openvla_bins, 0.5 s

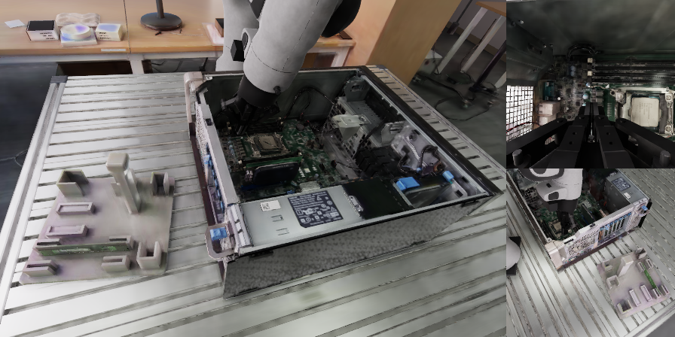R -26 -95 582, -32 45 83, 92 -7 39, 1. Camera 466, 12 -66 -74

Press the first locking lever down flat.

116 120 133 130 116 136 0
